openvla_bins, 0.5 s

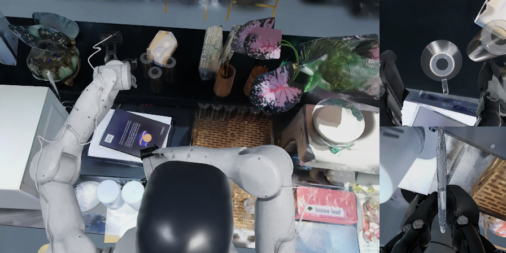R -104 216 1104, -11 39 92, 95 -25 21, 9. L -251 -240 1138, -8 -39 92, 100 -7 6, 86. Camera 1276, 2 -43 -90

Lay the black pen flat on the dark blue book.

113 75 144 128 128 129 0 128 128 128 128 128 128 184
